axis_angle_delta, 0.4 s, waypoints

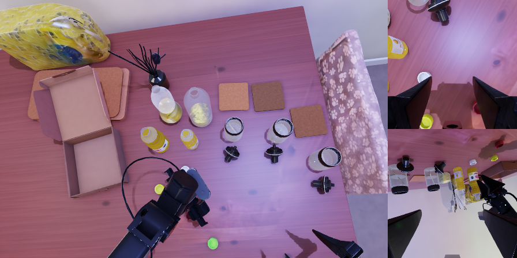R 183 -182 199, 66 59 -47, -58 79 19, 88. L 312 77 115, 30 -28 -91, -83 -55 -10, 57. Camera 298 -5 851, 25 12 -96, 1 -99 -12

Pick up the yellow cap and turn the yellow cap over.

left position: -0.2 13.7 -7.7; rotation: 0.69 0.70 -0.16 24.9; gripper: 5.6
